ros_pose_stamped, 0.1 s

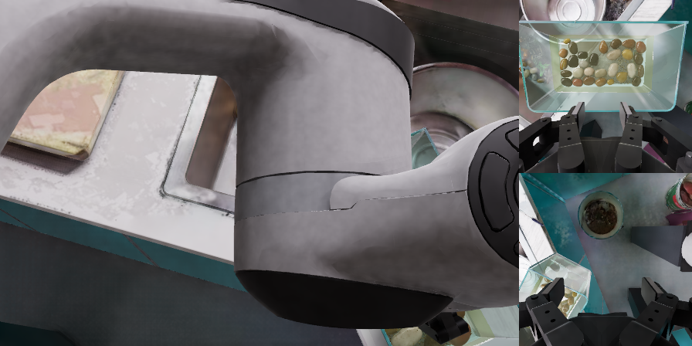R 333 -306 500, -1 -1 -100, -100 0 1, 85. L 442 -129 447, 5 2 -100, -50 -86 -4, 42. Camera 297 -77 1031, 24 17 -96, 59 -81 0
right_pose: {position: {x: 0.3329, y: -0.3059, z: 0.5004}, orientation: {x: 0.708, y: -0.706, z: 0.003, w: 0.007}}
right_gripper: {position: 0.0850}
left_pose: {position: {x: 0.4416, y: -0.1287, z: 0.4468}, orientation: {x: -0.965, y: 0.262, z: -0.024, w: 0.015}}
left_gripper: {position: 0.0421}

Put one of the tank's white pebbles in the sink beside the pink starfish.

left_pose: {position: {x: 0.4481, y: -0.1464, z: 0.4146}, orientation: {x: -0.957, y: 0.287, z: -0.030, w: 0.014}}
left_gripper: {position: 0.0293}
